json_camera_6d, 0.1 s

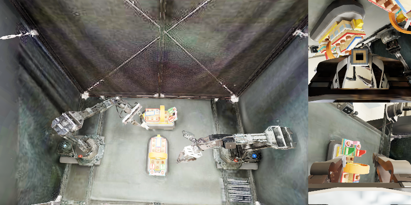R 145 317 935, -66 62 42, -67 -24 -71, 52. L -69 133 1090, 71 66 24, 68 -73 1, 31. Camera 1228, 0 -44 -90
{"right": {"position": [0.145, 0.317, 0.935], "rotation": [0.339, 0.748, -0.571, -0.666, -0.238, -0.707], "gripper": 0.052}, "left": {"position": [-0.069, 0.133, 1.090], "rotation": [-0.186, -0.158, 0.970, 0.681, -0.732, 0.011], "gripper": 0.031}}

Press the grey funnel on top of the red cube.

{"right": {"position": [0.108, 0.301, 0.916], "rotation": [0.312, 0.784, -0.536, -0.549, -0.312, -0.775], "gripper": 0.053}, "left": {"position": [-0.060, 0.145, 1.056], "rotation": [-0.182, -0.050, 0.982, 0.592, -0.803, 0.069], "gripper": 0.000}}
